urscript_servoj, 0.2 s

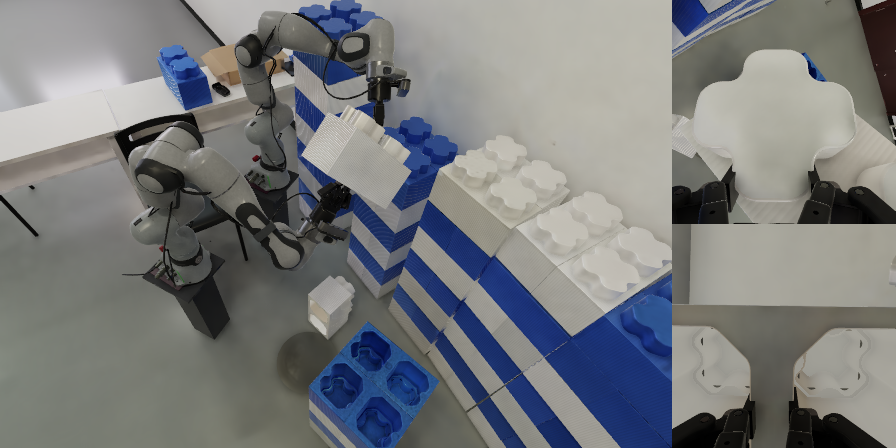R joints -14 8 26 -140 135 70 -81, 512 3 1062, 24 69 68, 50 51 -69, 26. L joints -9 -17 7 -107 -36 110 -18, 541 160 1138, 33 -59 -73, 24 -70 67, 54. Camera 830 -780 1866, -26 58 -77, 89 46 5
servoj([-0.2407, 0.1310, 0.4534, -2.4436, 2.3607, 1.2264, -1.4095]) # right
rq_move(180) # right
servoj([-0.1618, -0.3035, 0.1252, -1.8592, -0.6228, 1.9159, -0.3148]) # left
rq_move(98) # left

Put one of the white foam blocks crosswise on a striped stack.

rq_move(255) # right
servoj([-0.1605, -0.3026, 0.1224, -1.8585, -0.6230, 1.9093, -0.3105]) # left
rq_move(213) # left
